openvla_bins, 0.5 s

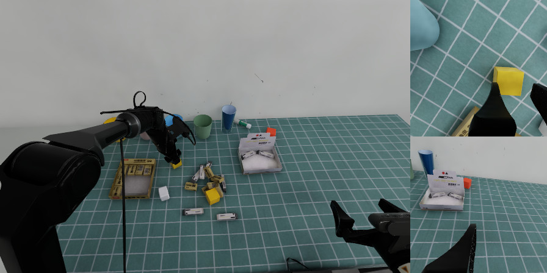R 360 162 429, 7 -47 88, 99 -8 -12, 100. L -115 71 666, 16 56 81, 57 61 -54, 45. Camera 603, 1 -66 -75

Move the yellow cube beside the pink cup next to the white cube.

128 128 128 128 128 128 255 162 149 104 121 127 145 113
